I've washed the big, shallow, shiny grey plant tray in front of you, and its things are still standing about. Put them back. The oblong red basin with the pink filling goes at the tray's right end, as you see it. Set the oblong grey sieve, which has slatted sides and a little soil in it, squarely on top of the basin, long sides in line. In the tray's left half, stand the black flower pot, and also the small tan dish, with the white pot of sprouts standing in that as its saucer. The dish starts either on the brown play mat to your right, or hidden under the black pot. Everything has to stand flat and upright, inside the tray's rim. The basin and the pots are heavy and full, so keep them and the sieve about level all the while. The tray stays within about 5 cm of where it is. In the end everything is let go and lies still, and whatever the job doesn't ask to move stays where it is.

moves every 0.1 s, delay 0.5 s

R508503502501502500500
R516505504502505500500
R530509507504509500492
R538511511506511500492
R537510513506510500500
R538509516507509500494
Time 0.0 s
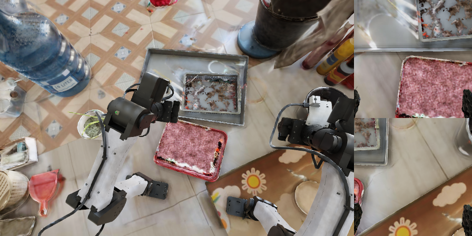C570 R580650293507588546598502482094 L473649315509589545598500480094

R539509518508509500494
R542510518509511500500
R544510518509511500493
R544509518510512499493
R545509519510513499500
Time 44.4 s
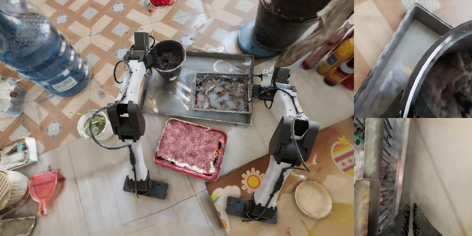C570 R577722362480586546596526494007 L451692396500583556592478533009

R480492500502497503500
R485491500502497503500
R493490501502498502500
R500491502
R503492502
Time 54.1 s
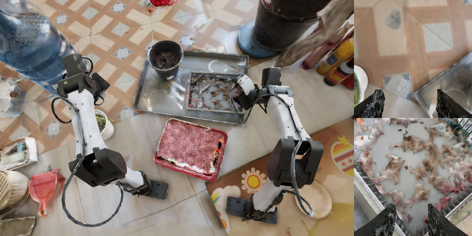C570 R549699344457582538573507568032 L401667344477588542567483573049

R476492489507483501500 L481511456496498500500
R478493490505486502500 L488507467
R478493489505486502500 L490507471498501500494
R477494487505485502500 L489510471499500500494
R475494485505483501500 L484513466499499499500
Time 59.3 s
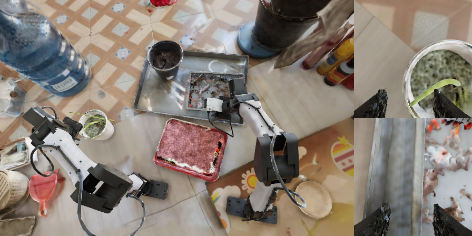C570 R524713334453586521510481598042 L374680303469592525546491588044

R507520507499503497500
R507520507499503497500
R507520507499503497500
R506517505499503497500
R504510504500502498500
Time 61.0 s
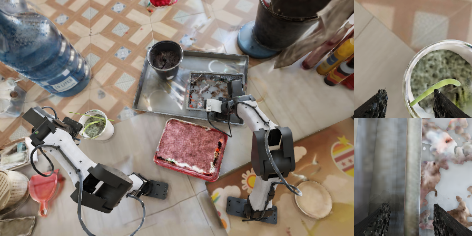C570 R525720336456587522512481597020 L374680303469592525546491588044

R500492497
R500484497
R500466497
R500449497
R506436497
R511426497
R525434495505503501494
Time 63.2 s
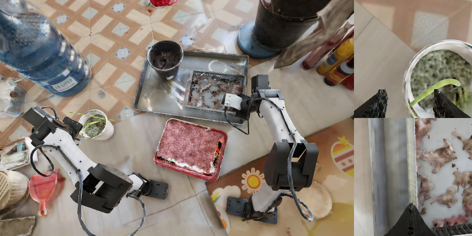C570 R543705331460589521526489596000 L374680303469592525546491588044

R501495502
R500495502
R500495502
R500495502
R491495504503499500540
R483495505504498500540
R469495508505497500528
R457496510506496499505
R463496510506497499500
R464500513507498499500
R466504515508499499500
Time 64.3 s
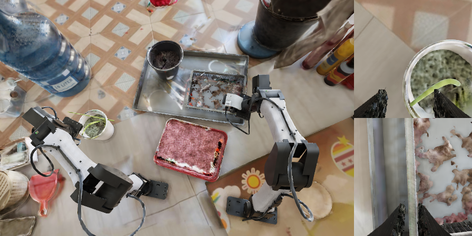C570 R544705331460589521526489596039 L374680303469592525546491588044

R475505514507500499500
R481516512505500499500
R489526511
R493528508
R496533505
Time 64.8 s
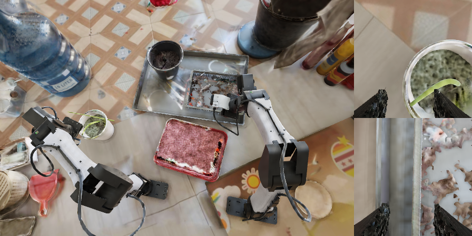C570 R530704333459588523520484597043 L374680303469592525546491588044

R496531504
R496529504
R496528503
R496523502
R496521501
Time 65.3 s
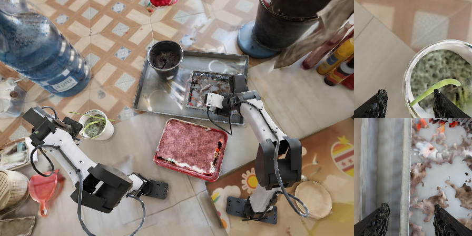C570 R525708336459587526519480596043 L374680303469592525546491588044

R496521501
R497523500
R497525499
R497525499
R497521499
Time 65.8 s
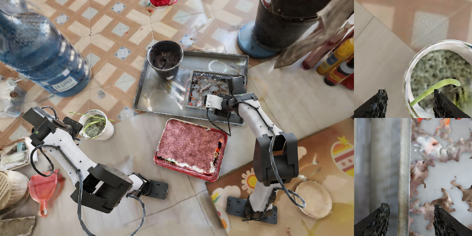C570 R525712338459587527519479596043 L374680303469592525546491588044

R497518499
R497515498
R497515498
R497515497
R497515497
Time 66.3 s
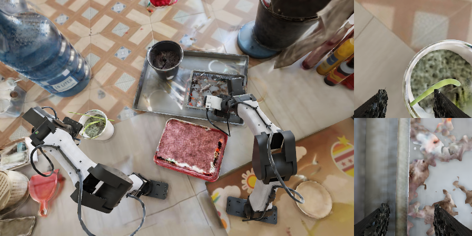C570 R525716339459587527519479596043 L374680303469592525546491588044

R497513497
R497508498
R498502500
hold
hold
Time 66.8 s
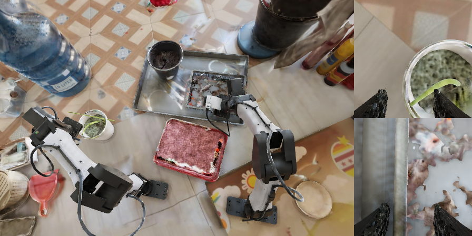C570 R525718339459587527520479596043 L374680303469592525546491588044

hold
hold
hold
R500500499500500500460
R500500499500500500460
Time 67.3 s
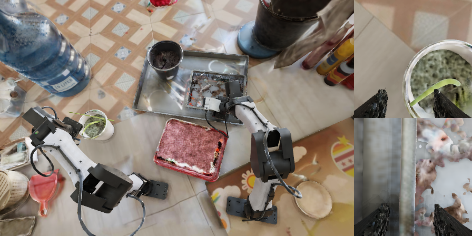C570 R524720338460588527520480596043 L374680303469592525546491588044

R500499500500500500479
R500500498499500501494
R500500498499500501494
R500500498499500501494
R500500498
R500500498
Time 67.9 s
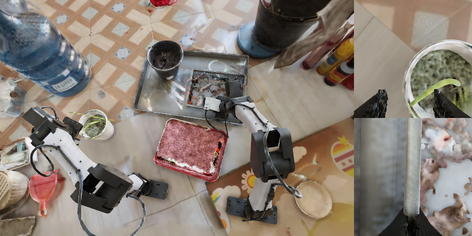C570 R524720339460587528520479596006 L374680303469592525546491588044

R500500498
R500500498
R500500498
R500500498
R499500498
R499500498
R499500498
hold
R498499499
R498499499
R499500499
R499492499
R498483499501499500494
R497471500502499500494
R498459500503499500494
R498448502504500499494
R498440508507500499494
R505437512511500498494
R512438512513500498494
R526450507512503498494
R538461505511505497494
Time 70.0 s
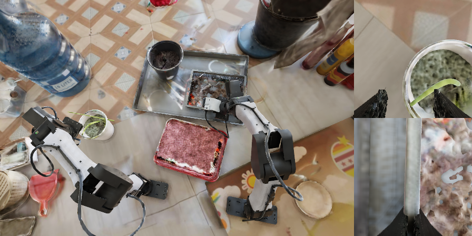C570 R524717335459588523519484597006 L374680303469592525546491588044

R539471506510505497494
R541481501509504496494
R540486499508503496494
R542486498509503496494
R546483500510503496494
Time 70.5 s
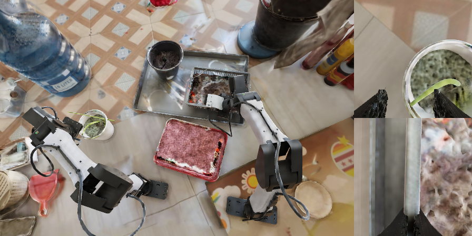C570 R528704334459587527523481595006 L374680303469592525546491588044

R547481501511503496494
R545481502511502496494
R545483501510502495494
R546484499510501495494
R545485498509501495494
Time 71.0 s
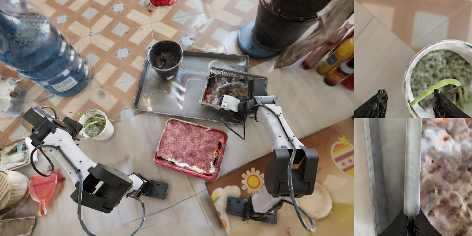C570 R544705330462588529533483593006 L374680303469592525546491588044

R546486497509501495494
R546486497508501494494
R544486496508501494494
R545487496508501494494
R546488495507501494494
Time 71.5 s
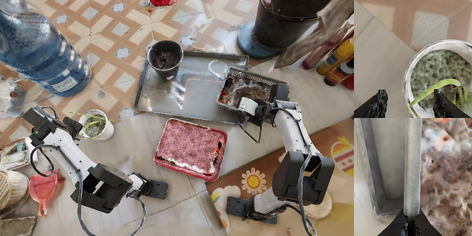C570 R561705326464587534541482590006 L374680303469592525546491588044

R545489495506501494494
R545493496505502494494
R545496498505503494494
R542503501505501494494
R538509502505499494494
